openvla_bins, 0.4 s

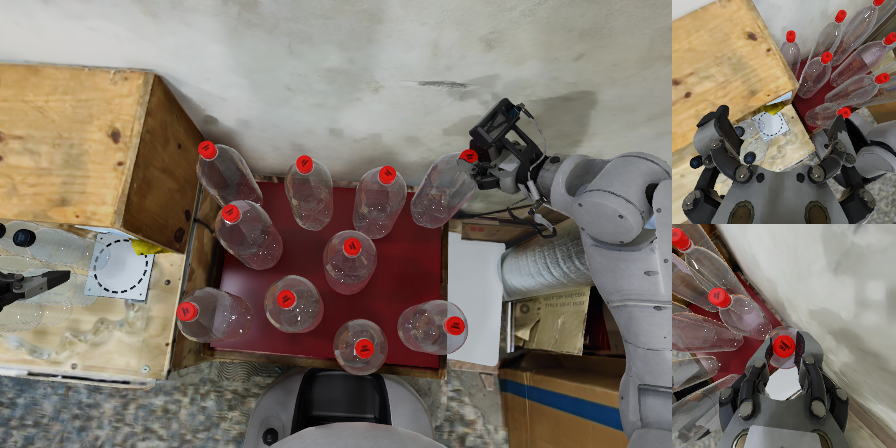R 229 -117 684, -55 -34 76, 69 -70 19, 30. L -398 27 520, 42 -45 79, 84 52 -15, 121. Camera 974, 0 -27 -96

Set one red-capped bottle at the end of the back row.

129 117 140 127 130 137 35 128 128 128 128 128 128 255
